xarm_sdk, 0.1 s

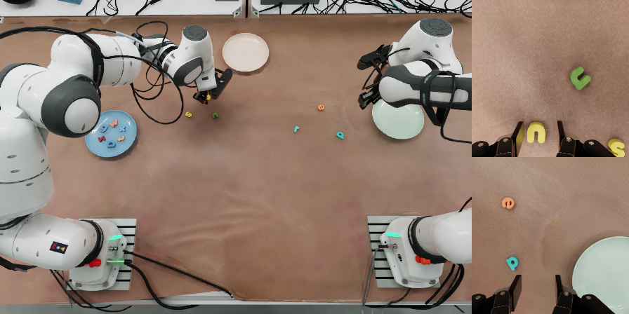R 442 -404 155, 0 1 -100, 41 -91 -1, 44. L 555 168 20, -4 -1 -100, -86 51 3, 43. Camera -36 52 1027, 32 1 -95, -1 -100 -1
right.set_servo_cartesian([441.9, -404.3, 154.5, -179.7, -0.2, 24.2])
right.set_gripper_position(421)
left.set_servo_cartesian([554.7, 167.9, 20.0, 178.5, -1.9, -120.9])
left.set_gripper_position(408)

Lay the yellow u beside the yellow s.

right.set_servo_cartesian([441.9, -404.2, 154.5, -179.7, -0.2, 24.2])
right.set_gripper_position(420)
left.set_servo_cartesian([562.2, 171.0, 14.7, 179.7, 0.1, -121.9])
left.set_gripper_position(411)
